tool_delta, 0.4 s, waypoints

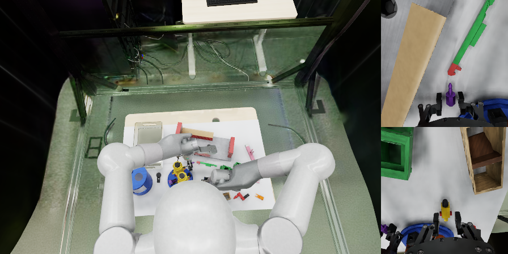R 43 1182 224, -26 96 0, -1 0 -100, 26. L -34 1215 365, 0 100 0, 27 0 -96, 27. Camera 1229, -2 90 43, 100 2 0

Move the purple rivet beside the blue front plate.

R500500500500500500501 L500501501500501500473
